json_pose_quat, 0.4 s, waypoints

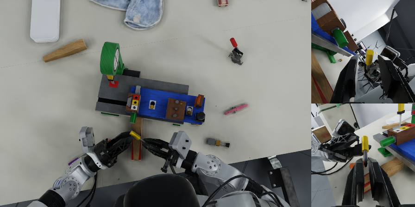R 196 6 99, 57 82 -10, 77 -57 -30, 6. L 219 46 108, 34 -90 27, -55 4 83, 27. Camera 81 8 926, 25 -5 -97, -21 -98 0
{"right": {"position": [0.196, 0.006, 0.099], "rotation": [0.397, -0.701, -0.239, -0.542], "gripper": 0.006}, "left": {"position": [0.219, 0.046, 0.108], "rotation": [0.720, 0.602, -0.050, 0.341], "gripper": 0.027}}

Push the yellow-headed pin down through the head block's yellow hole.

{"right": {"position": [0.196, 0.006, 0.100], "rotation": [0.398, -0.702, -0.238, -0.541], "gripper": 0.000}, "left": {"position": [0.223, 0.036, 0.113], "rotation": [0.722, 0.601, -0.056, 0.338], "gripper": 0.000}}
